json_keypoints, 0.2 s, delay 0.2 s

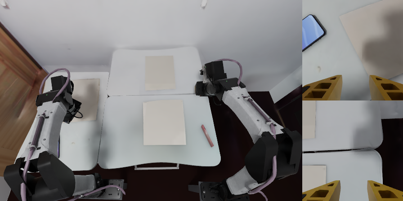R 445 -200 142, 51 0 -86, 2 -100 1, 29. L 298 425 145, 15 40 -90, 94 -34 0, 30. Camera 29 35 802, 47 2 -88, 3 -100 -1
{"right": {"points": [384.1, -200.6, 245.4, 444.3, -175.7, 141.7, 445.3, -224.8, 142.1]}, "left": {"points": [280.6, 376.0, 253.7, 321.5, 416.1, 145.4, 274.8, 433.0, 145.4]}}

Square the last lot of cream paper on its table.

{"right": {"points": [381.6, -201.1, 245.3, 441.2, -176.1, 141.2, 442.2, -226.0, 141.7]}, "left": {"points": [280.5, 376.0, 253.8, 321.5, 416.2, 145.5, 274.5, 433.1, 145.5]}}
